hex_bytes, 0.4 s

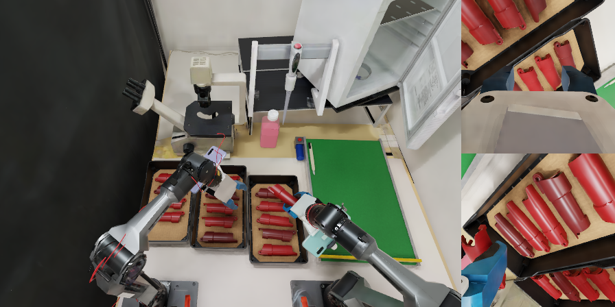R 191 867 385, -7 88 47, -67 31 -68, 33. L 11 846 393, 33 92 23, 46 -36 81, 51. Camera 1007, -2 83 56, 100 2 0

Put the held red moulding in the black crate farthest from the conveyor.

76592C7C37C97A76A5CB475586C84C7FB7DA805995
